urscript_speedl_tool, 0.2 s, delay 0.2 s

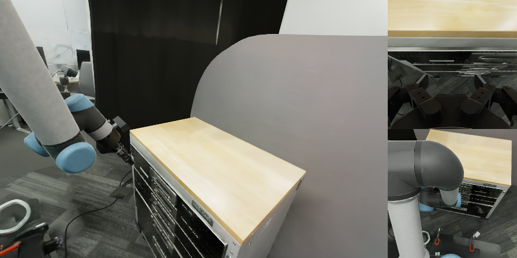R -239 409 573, 38 87 32, 65 0 -76, 85. Camera 383, 4 40 91, 100 -9 0

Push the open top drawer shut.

halt
